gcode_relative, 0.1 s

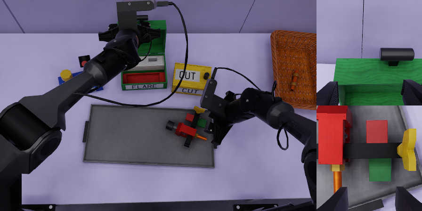R 276 -196 65, 9 29 -95, 93 -36 -2, 45. L 517 46 202, 78 4 -63, 7 -100 2, 59. Camera -4 -6 855, 39 -4 -92, -1 -100 4

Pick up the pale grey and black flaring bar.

T1 G91 G1 X0.4 Y0.4 Z-0.6 A0.0 B0.0 C0.0 S45.7
T2 G91 G1 X-0.5 Y0.4 Z0.3 A0.0 B0.0 C0.0 S60.3
